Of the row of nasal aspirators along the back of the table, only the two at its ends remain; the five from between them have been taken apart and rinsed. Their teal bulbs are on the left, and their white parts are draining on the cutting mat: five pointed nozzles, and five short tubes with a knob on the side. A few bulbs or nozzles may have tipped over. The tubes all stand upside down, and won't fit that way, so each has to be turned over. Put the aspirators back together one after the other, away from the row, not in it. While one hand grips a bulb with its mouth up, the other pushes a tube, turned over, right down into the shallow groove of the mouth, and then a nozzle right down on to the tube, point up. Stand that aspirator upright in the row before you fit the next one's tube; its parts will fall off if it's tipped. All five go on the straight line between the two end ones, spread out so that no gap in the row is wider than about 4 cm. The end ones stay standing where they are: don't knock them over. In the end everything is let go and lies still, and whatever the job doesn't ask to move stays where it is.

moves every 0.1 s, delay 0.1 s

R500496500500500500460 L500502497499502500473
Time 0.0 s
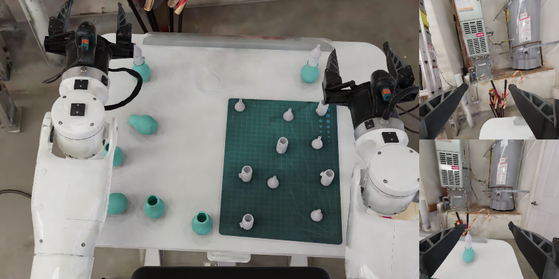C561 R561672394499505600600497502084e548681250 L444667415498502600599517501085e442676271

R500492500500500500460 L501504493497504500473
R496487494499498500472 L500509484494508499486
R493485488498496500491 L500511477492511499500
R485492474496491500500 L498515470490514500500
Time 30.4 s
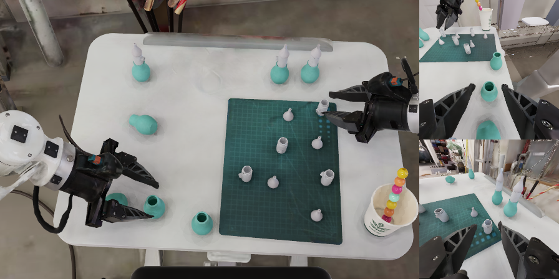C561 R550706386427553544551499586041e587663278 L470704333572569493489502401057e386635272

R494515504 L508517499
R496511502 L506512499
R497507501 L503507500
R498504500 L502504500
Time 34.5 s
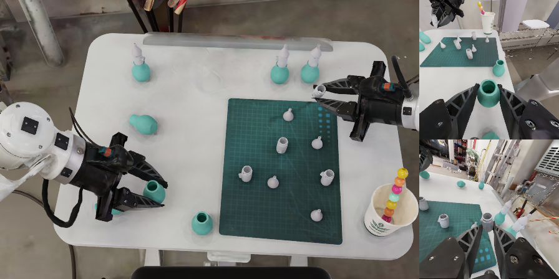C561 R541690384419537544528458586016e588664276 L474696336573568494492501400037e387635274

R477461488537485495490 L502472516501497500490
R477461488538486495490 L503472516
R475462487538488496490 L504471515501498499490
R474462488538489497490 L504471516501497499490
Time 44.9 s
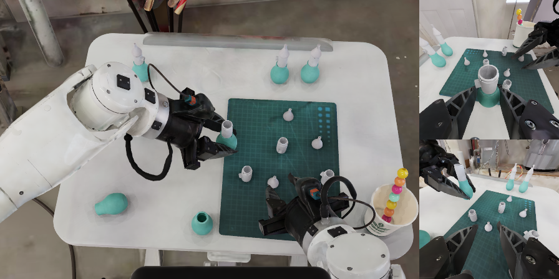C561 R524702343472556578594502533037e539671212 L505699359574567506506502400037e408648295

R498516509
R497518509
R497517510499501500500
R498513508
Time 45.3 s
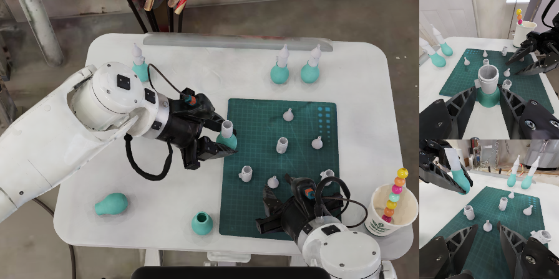C561 R524710347472556578595502532037e538672215 L505699359574567506506502400037e408648295

R498508506
R499503503
R500501502
hold
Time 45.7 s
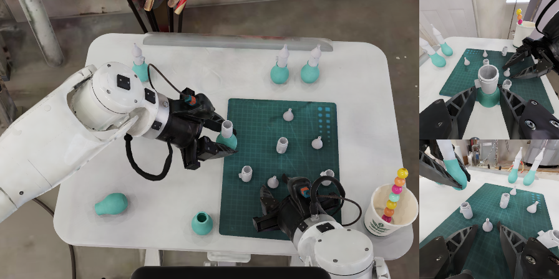C561 R523712348472556578595502532037e538673216 L505699359574567506506502400037e408648295

hold
R500498501
R500498501
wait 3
R500499501501500500463
R500500501501500500463
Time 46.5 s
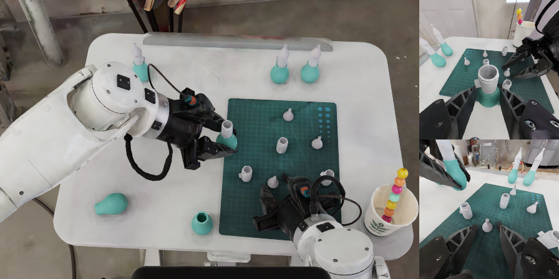C561 R523712348472556578595502532023e538673217 L505699359574567506506502400037e408648295

R500501500500500500477
R500501499499500500481
R500501499499500500481
R500500500500500500481
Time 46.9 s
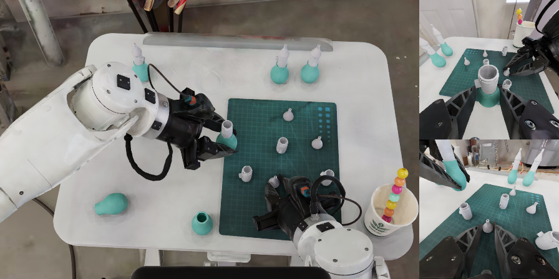C561 R523712348473556578595502532019e538673217 L505699359574567506506502400037e408648295

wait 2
R500498500
R500496500
R496486501501496501490
R493476503503493501490
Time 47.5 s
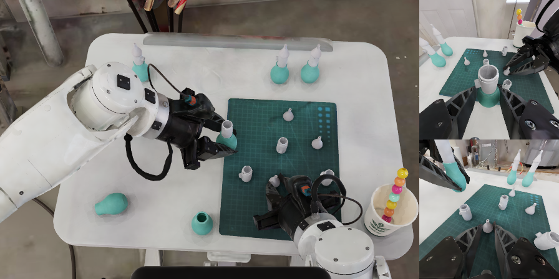C561 R522710348470556578594503534019e539674218 L505699359574567506506502400037e408648295

R487461508507487503490
R481453511509482505490
R479447515511477506490
R475444517512474508490
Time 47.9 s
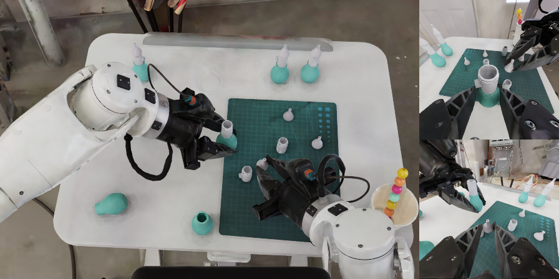C561 R514692351446543572582505557019e548677226 L505699359574567506506502400037e408648295

R479451518511477508490
R481460517508480507490
R486476513505487504490
R490488511504493502490
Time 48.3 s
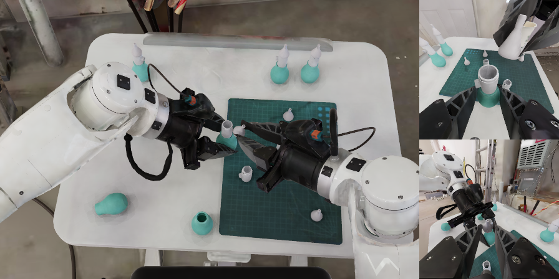C561 R505675357424529558562504579019e556681242 L505699359574567506506502400037e408648295

R492499505501496502490
R496504503
R498504501
R498503500
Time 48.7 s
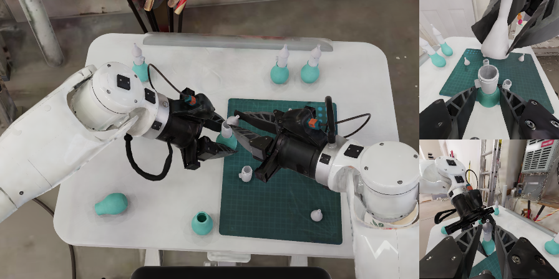C561 R503676359422527556559504581019e557681246 L505699359574567506506502400037e408648295

R499501501
R499501500
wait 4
R499503501
R499506501
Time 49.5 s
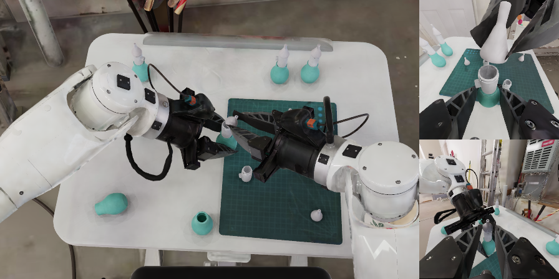C561 R503676359422527556559504581019e557681246 L505699359574567506506502400037e408648295

R499505501
R499504501
R498503502
R497502502
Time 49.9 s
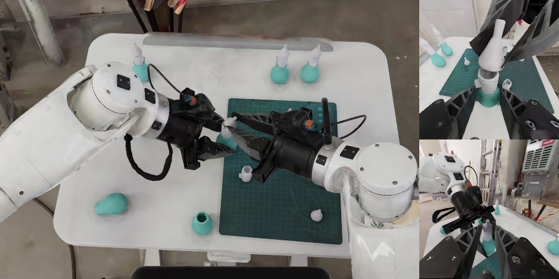C561 R502678359422527556559504581019e556681246 L505699359574567506506502400037e408648295

R497500502500500499490
R497500502499500498490
R498500502496500493490
R499500502494500489490
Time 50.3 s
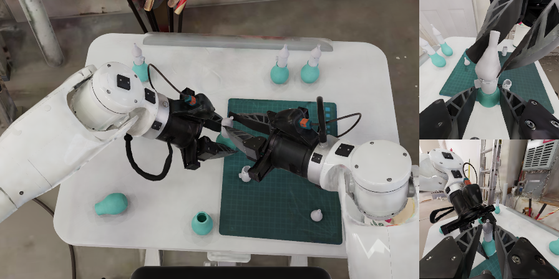C561 R501679360423533555560505580019e558681249 L505699359574567506507502400037e408648295

R499498501494499488490
R499499501493499488490
R500499501494499489490
R500499501496499491490
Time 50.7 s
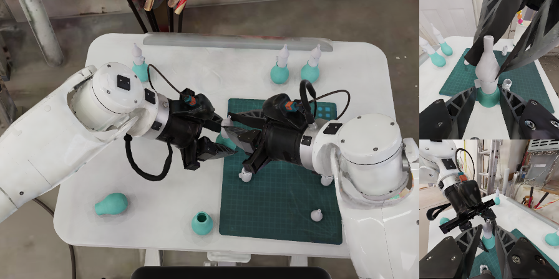C561 R501679360430551550560504580019e562680256 L505699359574567506507502400037e408648295

R500500500498500494490
R501500500499500497490
R501501500
R502502500e493502500
